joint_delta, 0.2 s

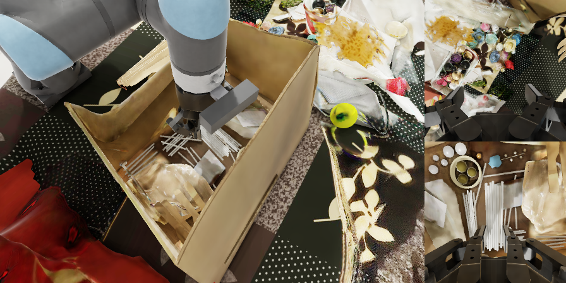R joints -185 -88 126 -128 -90 2, 434 -153 120, 0 0 -100, -12 -99 0, 23. L joints -203 -118 115 -90 -90 19, 330 254 330, 2 -2 -100, -66 -75 0, 85. Camera 638 -353 615, -30 34 -89, 75 66 0

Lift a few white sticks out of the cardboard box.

R503477483540500503499
